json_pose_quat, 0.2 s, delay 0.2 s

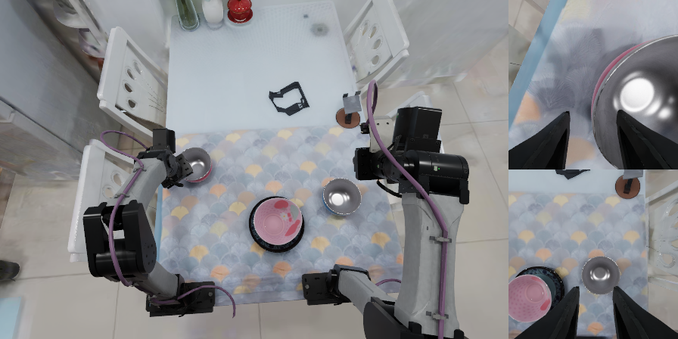R 282 -271 309, 46 1 -89, 1 -100 0, 30. L 376 242 59, 22 6 -97, 50 -86 7, 42. Camera 55 -5 885, 36 -1 -93, -7 -100 -2
{"right": {"position": [0.282, -0.271, 0.309], "rotation": [0.003, -0.972, -0.004, -0.236], "gripper": 0.030}, "left": {"position": [0.376, 0.242, 0.059], "rotation": [0.003, 0.958, 0.263, 0.115], "gripper": 0.042}}

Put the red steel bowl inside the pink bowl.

{"right": {"position": [0.282, -0.271, 0.310], "rotation": [0.004, -0.972, -0.006, -0.236]}, "left": {"position": [0.381, 0.243, 0.061], "rotation": [0.008, 0.956, 0.263, 0.127]}}
